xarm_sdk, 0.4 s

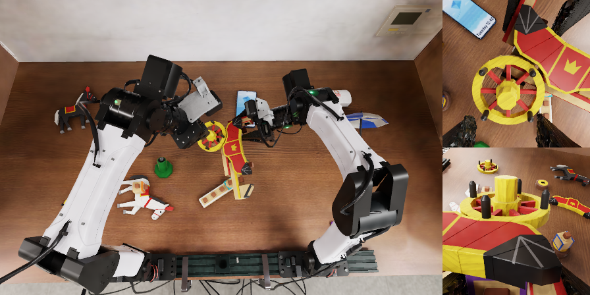R 340 -32 222, -7 92 -39, 99 12 11, 47. L 309 66 292, 28 -47 -84, -85 -53 2, 44. Camera 14 29 860, 39 -2 -92, -2 -100 1
right.set_servo_cartesian([339.6, -32.0, 222.0, 163.7, -66.1, 111.9])
right.set_gripper_position(426)
left.set_servo_cartesian([309.5, 65.8, 292.1, 178.7, -33.2, -57.4])
left.set_gripper_position(402)

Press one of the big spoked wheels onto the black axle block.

right.set_servo_cartesian([338.7, -32.1, 220.0, 165.5, -66.3, 110.3])
right.set_gripper_position(11)
left.set_servo_cartesian([311.5, 65.1, 273.0, 178.2, -30.4, -56.6])
left.set_gripper_position(406)
